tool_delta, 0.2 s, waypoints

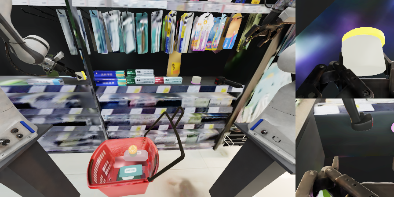R 627 -9 665, -3 90 44, -100 -3 1, 87. L -567 225 794, 59 64 49, 59 7 -80, 62. Camera 268, 1 48 88, 100 -1 0

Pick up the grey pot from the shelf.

L506505493501501500459
